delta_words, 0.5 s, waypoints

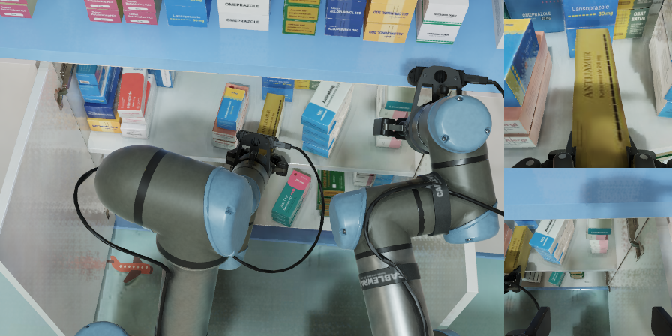R 278 1048 631, 4 87 50, 100 0 -10, 87. L 26 1414 797, 18 67 72, 97 0 -24, 38. Camera 1839, 0 88 47, 100 0 0

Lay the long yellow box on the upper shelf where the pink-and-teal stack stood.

R open 1 L left 1 up 22 near 4 ccw 1 close 38
